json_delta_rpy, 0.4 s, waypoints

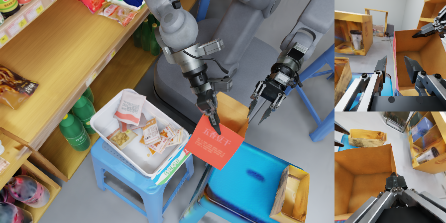R 408 282 252, 27 74 -62, 79 20 58, 2. L 292 334 228, 99 11 -12, 12 -99 10, 36. Camera 762 372 960, -38 -30 -88, -64 77 2

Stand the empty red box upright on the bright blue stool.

{"right": {"position": {"x": -0.1, "y": 0.0, "z": 0.0}, "rotation": {"roll": -0.1, "pitch": -0.1, "yaw": 0.0}, "grip": 0.00}, "left": {"position": {"x": 19.0, "y": -6.5, "z": -4.0}, "rotation": {"roll": -1.6, "pitch": -2.5, "yaw": 2.2}, "grip": 0.40}}
